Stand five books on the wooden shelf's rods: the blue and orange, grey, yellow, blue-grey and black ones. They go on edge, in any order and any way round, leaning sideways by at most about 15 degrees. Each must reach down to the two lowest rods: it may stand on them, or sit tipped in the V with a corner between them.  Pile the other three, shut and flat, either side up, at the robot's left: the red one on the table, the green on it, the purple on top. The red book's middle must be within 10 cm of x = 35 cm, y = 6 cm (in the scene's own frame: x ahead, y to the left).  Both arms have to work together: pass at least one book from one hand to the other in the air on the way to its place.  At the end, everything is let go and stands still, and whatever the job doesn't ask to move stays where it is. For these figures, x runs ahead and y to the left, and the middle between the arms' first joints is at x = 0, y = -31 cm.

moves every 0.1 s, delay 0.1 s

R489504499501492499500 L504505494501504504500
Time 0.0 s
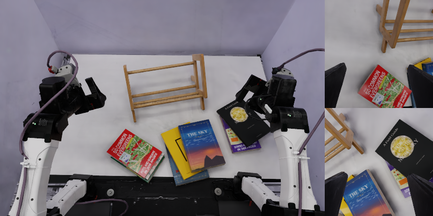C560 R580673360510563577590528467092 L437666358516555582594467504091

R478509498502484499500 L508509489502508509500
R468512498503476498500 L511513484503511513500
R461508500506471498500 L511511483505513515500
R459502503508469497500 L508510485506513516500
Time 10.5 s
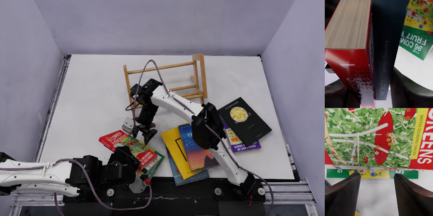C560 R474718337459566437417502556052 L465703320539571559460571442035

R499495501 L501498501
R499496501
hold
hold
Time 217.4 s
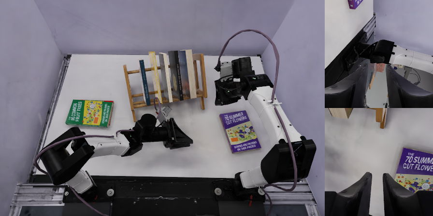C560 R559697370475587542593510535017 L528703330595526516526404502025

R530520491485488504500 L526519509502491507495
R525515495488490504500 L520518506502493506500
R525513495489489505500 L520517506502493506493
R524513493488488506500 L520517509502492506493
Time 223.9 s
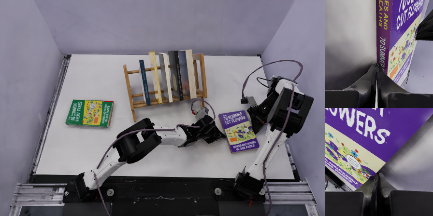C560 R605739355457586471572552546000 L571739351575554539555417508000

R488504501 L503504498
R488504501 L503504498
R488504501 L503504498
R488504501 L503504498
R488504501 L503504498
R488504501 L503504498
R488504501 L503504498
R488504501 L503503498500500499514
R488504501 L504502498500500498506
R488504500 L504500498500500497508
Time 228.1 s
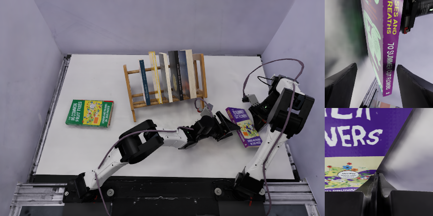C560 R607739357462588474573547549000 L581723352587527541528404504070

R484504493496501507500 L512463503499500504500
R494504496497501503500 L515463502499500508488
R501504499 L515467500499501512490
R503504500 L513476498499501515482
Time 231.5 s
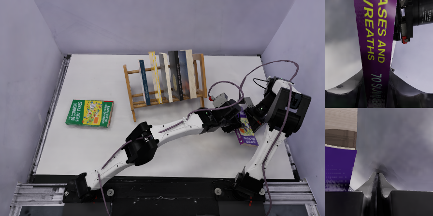C560 R601739354454583469570555545000 L584715352567563538565425509019

R504502502 L499505501
R504502502 L500505500
R504502502 L500503500
R504502502 L500503500
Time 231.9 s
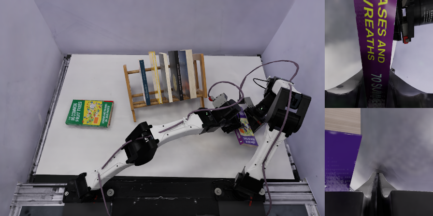C560 R601739354454583469570555545000 L583715352567564538566425509019

R504502502 L500503501
R504502502 L500503500
R504502502 L500503500
R504502502 L500503500
R509487503 L496492500
R514471504 L491481499499500499490
R514472504 L480471498500499499490
R510473501 L471461499501497499490
R503476490497500501500 L466452502502496498490
R499478487495500501500 L476458507503496496490
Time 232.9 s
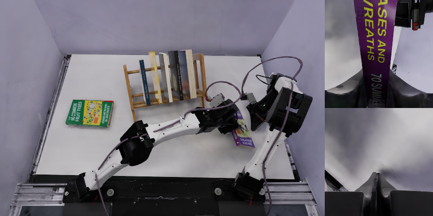C560 R605738358457586474571550549000 L577709349566565537567426510019

R498478488495501501500 L473465510503494496490
R498478488496501501500 L469475511503493498490
R498479489496501501500 L461482509503492500490
R499481492497501501500 L470485510503493500490
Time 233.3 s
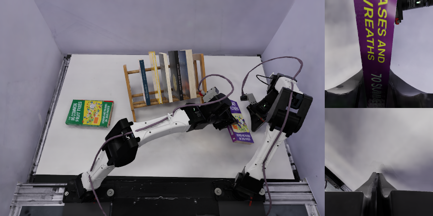C560 R605737357456585471571552548000 L568699349567562540564424510019

R499483495 L469478511504492498490
R499486497 L468474512505492497490
R499491498 L460477510505491498490
R499497499 L468482511504492498490
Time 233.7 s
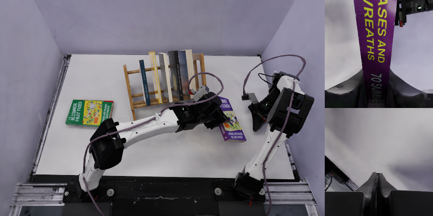C560 R605733356456585470571553547000 L560693349567560544563423510019

L468482512505491497490
R500504501 L467484512505491497490
R500504501 L459488511504490498490
R500504501 L467490512503491499490
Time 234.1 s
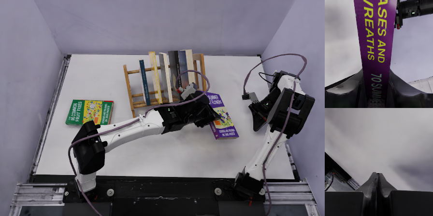C560 R604731355456585470571553547000 L547686348566557550560421511019

R500504501 L466487513505491497490
R500504501 L465488513505491496490
R500504501 L457493510505490497490
R500503501 L466495511504491499490
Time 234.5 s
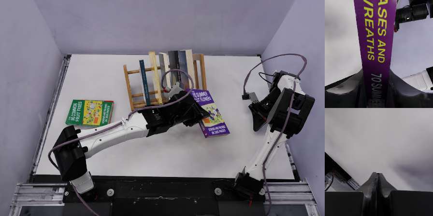C560 R604731355456585470571553547000 L536681348565553555557418511019

R500503501 L467491513505490497490
R500503501 L467492513505490497490
R500503501 L458498512504490498490
R500503501 L466500513503491499490
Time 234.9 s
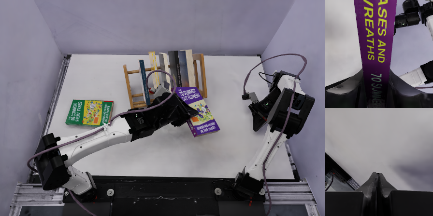C560 R604731355456585470571553547000 L527677349564548560553416511019

R500503500 L466497514504490498490
R500503500 L466498513504490497490
R499502500 L459502511504490498490
R499502499 L466503512503491499490
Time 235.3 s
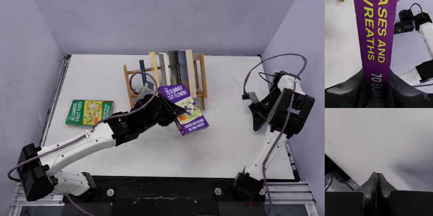C560 R605732356456585471571552547000 L515675349562543566548413511019

R499502499 L466500514504490498490
L466501514504491498490
L459507513504490499490
L467507512502491500490
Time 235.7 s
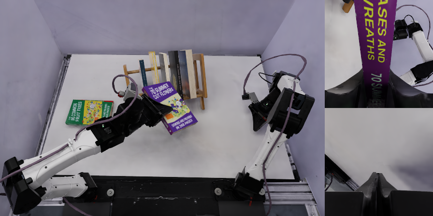C560 R605732356456585471571553547000 L500673351557537573543411512019

L469505511503492499490
L468505512503492499490
L460511512502491499490
L468510511501493500490
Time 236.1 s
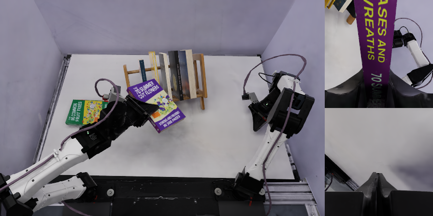C560 R605732356456585471571553547000 L488671352552532579538408512019

L470509510501494499490
L470511510500495499490
L463516511500493499490
L472514510500494500490
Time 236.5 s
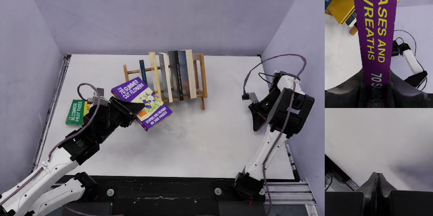C560 R605732356456585471571553547000 L476671354546527585533406512019

L473512510500495499490
L473513510499496498490
L464517512499494498490
L471515511499495499490
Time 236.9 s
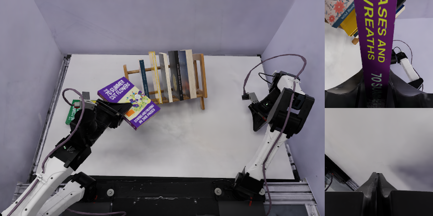C560 R605732356456585471571553547000 L464673356539523589528405512019

L474513510499496498490
L475514511499497497490
L468518513499495496490
L473516513499495498490
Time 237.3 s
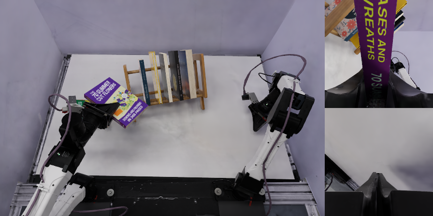C560 R605732355456585470571553547000 L452675358531521593524404514019

L475515512499496497490
L475515513499497497490
L468518515499495496490
L473516514499495497490
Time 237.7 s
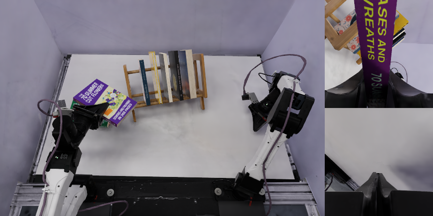C560 R605732355456585470571553547000 L441679360523519595519403515019

L477518514498496496490
L477519515499496496490
L475521516498496495490
L468528519497492495490
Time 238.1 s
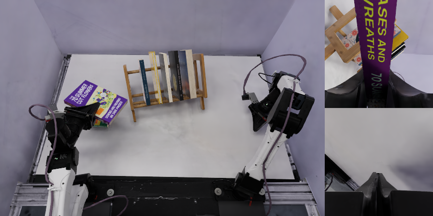C560 R605732355456585470571553547000 L433683362516517597516402515019

L470530519496491495490
L478524516497493496490
L478525517497492496490
L475525518498490496490
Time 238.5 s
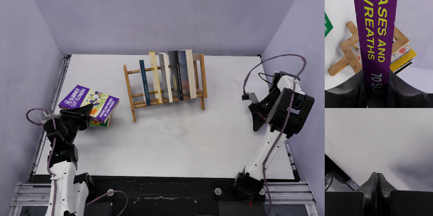C560 R605732355456585470571553547000 L426692366509522597512403521019

L472532521497487497490
L470539521495485497490
L474539521495484498490
L477535521497485499490
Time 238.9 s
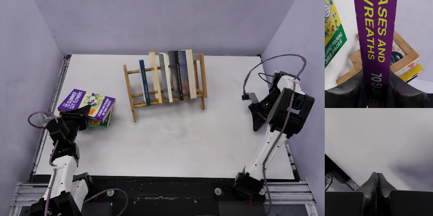C560 R605732355456585470571553547000 L419703371499528596507404528019

L481530519498487500490
L485528515499489500490
L488523511501492500490
L491522508502494500490
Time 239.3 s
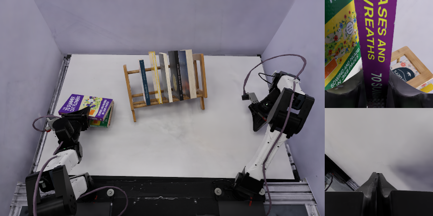C560 R605732355456585470571553547000 L416713374490532594505406532019

L494521505502496500490
L496519504502497499490
L497517504502498499490
L497516505503498499490
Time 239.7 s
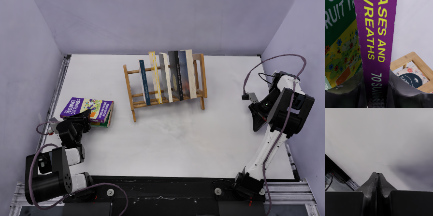C560 R605732355456585470571553547000 L415719375488532594505406532019

L497512504
L498508503
L498503502496498500514
L498505501488498500500
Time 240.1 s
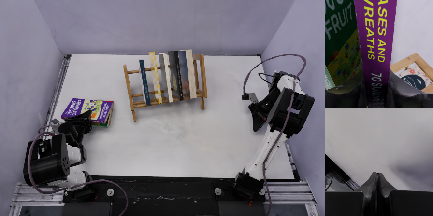C560 R605732355456585470571553547000 L414721376487529595505405530019

L498509500481498500525
L497513501475498501513
L497525493473499500513
L496537482470498500505
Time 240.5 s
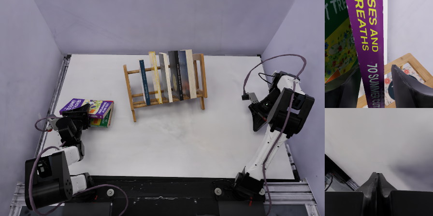C560 R605732355456585470571553547000 L415714378486534593507407535044

L496540473472498499505
L496537470474499499500
L495529473479499500500
L494527475481499500500
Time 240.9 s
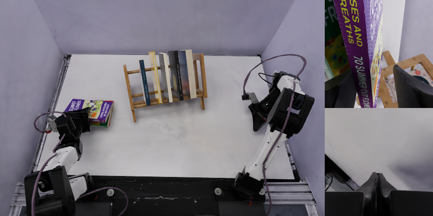C560 R605732355456585470571553547000 L414718371485547587508413548049

L497527479483499499500
L497527481484500499500
L498525482486500498500
L498524482487500498500
